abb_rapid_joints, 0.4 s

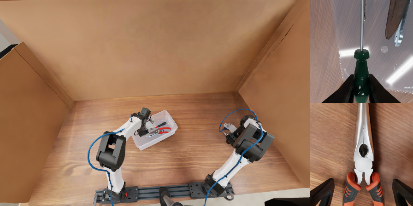R joints -44 121 84 -53 0 -68, 276 -518 13, -1 1 -100, 40 -92 -1, 71. L joints -23 110 77 -49 -10 45, 364 127 60, 19 8 -98, -90 -39 -21, 19. Camera -48 27 900, 63 -1 -78, -5 -100 -3
T_ROB_R: MoveAbsJ [-43.6,121.0,84.0,-53.2,0.3,-67.5], vmax, fine, tool0;
T_ROB_R: g_MoveTo 71.5;
T_ROB_L: MoveAbsJ [-22.9,110.4,77.4,-48.8,-9.5,44.6], vmax, fine, tool0;
T_ROB_L: g_MoveTo 18.9;

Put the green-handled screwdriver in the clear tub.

T_ROB_R: g_MoveTo 72.7;
T_ROB_L: MoveAbsJ [-21.9,111.8,75.3,-45.5,-9.9,46.4], vmax, fine, tool0;
T_ROB_L: g_MoveTo 0.0;
